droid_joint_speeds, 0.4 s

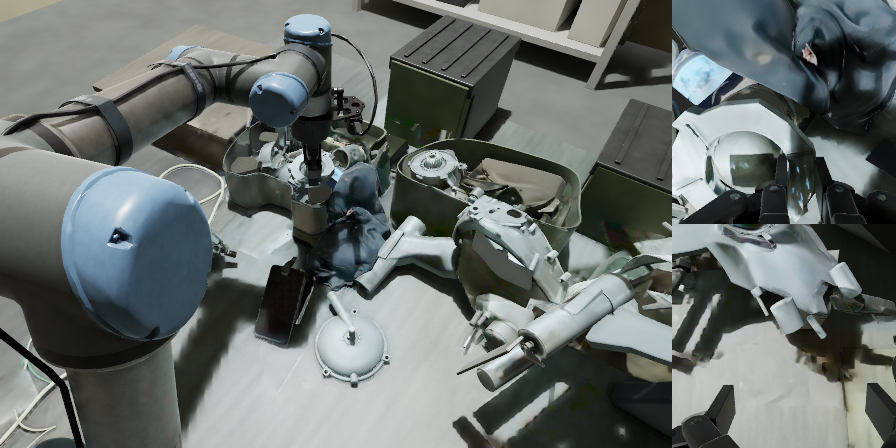R joints -71 -55 -112 -76 83 14, 379 -386 412, 47 2 -88, 4 -100 0, 88. L joints -70 -111 -83 -76 90 65, 638 437 201, 0 0 -100, -71 -70 0, 19. Camera 136 0 822, 52 39 -76, 60 -80 1

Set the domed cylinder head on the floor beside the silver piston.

[0.00, 0.00, 0.00, 0.00, 0.00, 0.00, 0.00, 0.00, 0.01, 0.00, -0.01, 0.00, 0.00, 1.00]
